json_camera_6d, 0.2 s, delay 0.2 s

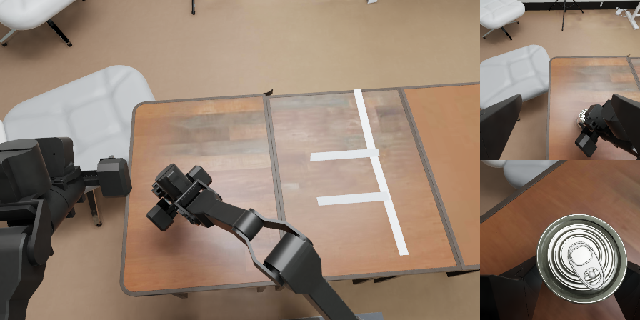R -187 96 943, -46 -3 89, 65 -69 32, 48. L -276 4 606, -4 -42 90, 100 -6 2, 85. Camera 945, -1 -43 -90
{"right": {"position": [-0.187, 0.096, 0.943], "rotation": [-0.599, -0.725, -0.339, 0.654, -0.688, 0.316], "gripper": 0.048}, "left": {"position": [-0.276, 0.004, 0.606], "rotation": [-0.044, -0.904, -0.426, 0.998, -0.057, 0.018], "gripper": 0.085}}

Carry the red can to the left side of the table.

{"right": {"position": [-0.187, 0.096, 0.943], "rotation": [-0.599, -0.725, -0.339, 0.654, -0.688, 0.316], "gripper": 0.086}, "left": {"position": [-0.276, 0.004, 0.606], "rotation": [-0.044, -0.903, -0.427, 0.998, -0.057, 0.018], "gripper": 0.085}}
